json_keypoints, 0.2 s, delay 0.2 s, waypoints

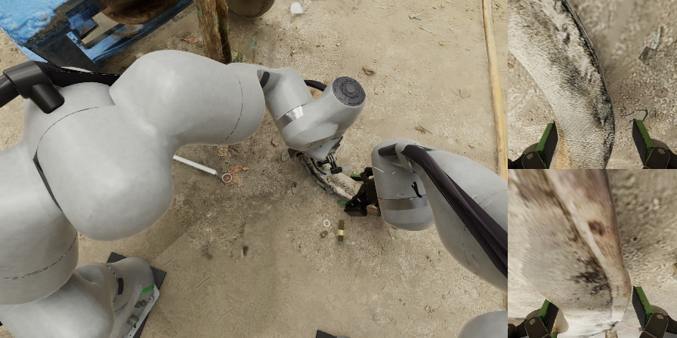R 450 -202 26, 10 43 -90, -98 21 0, 87. L 524 -63 45, 2 3 -100, -60 80 2, 88. Camera 164 -6 838, 31 10 -95, 33 -95 0
{"right": {"points": [438.1, -253.6, 133.8, 502.3, -213.1, 26.5, 397.4, -190.1, 26.2]}, "left": {"points": [522.1, -67.1, 165.3, 492.0, -19.8, 46.3, 556.1, -106.2, 44.4]}}

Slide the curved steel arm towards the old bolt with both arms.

{"right": {"points": [441.9, -253.9, 129.9, 504.9, -213.0, 22.0, 399.7, -190.9, 22.6]}, "left": {"points": [527.6, -70.7, 145.1, 498.6, -25.7, 25.0, 564.2, -111.0, 25.4]}}
